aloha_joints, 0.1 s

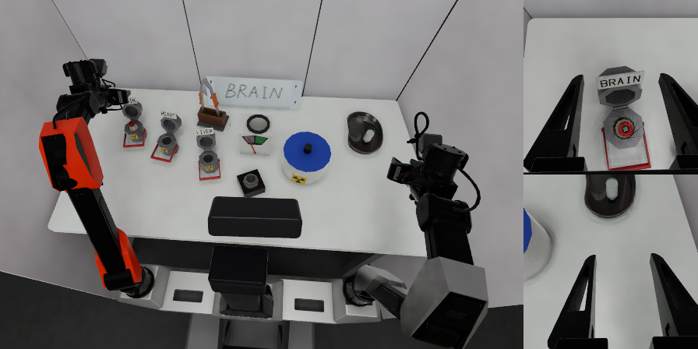R joints -14 69 -58 25 5 -3, 275 -394 250, 82 -7 -57, -8 -100 0, 41. L joints 16 122 -106 21 -10 8, 533 448 186, 80 2 -60, 2 -100 0, 61. Camera -125 -22 899, 48 0 -88, 3 -100 2
[0.286, 2.137, -1.844, 0.372, -0.169, 0.132, 0.60, -0.237, 1.203, -1.018, 0.429, 0.079, -0.049, 0.40]

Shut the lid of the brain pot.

[0.273, 2.236, -1.927, 0.365, -0.169, 0.126, 0.39, -0.237, 1.203, -1.018, 0.429, 0.079, -0.049, 0.41]
